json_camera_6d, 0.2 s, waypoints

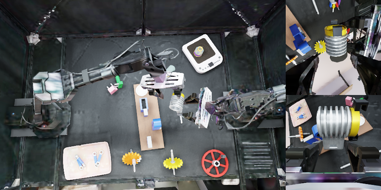R 152 55 837, -72 14 67, 26 -85 46, 42. L 99 3 767, 43 52 74, 87 0 -50, 55. Camera 1053, 0 -23 -97
{"right": {"position": [0.152, 0.055, 0.837], "rotation": [-0.637, -0.511, -0.577, 0.263, -0.848, 0.461], "gripper": 0.042}, "left": {"position": [0.099, 0.003, 0.767], "rotation": [0.257, -0.854, 0.452, 0.866, -0.005, -0.501], "gripper": 0.055}}

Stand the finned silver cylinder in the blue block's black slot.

{"right": {"position": [0.144, 0.056, 0.834], "rotation": [-0.639, -0.500, -0.585, 0.251, -0.854, 0.456], "gripper": 0.000}, "left": {"position": [0.098, 0.003, 0.764], "rotation": [0.258, -0.855, 0.451, 0.863, -0.006, -0.506], "gripper": 0.055}}
